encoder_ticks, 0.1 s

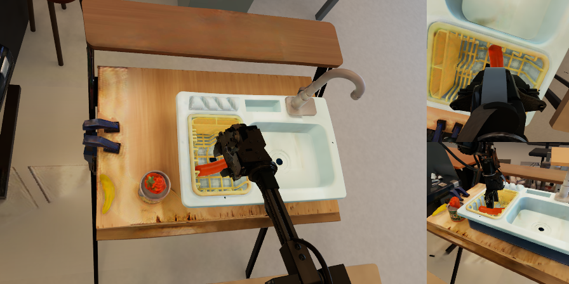R joints 5 9 9 -4 69 78, 337 18 63, 1 -6 -100, -95 -30 1, 35. Camera 141 253 738, 32 -29 -90, -8 -96 28
2103,2155,2146,2005,2833,2936,35

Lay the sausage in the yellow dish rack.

2103,2113,2078,2007,2933,2925,35
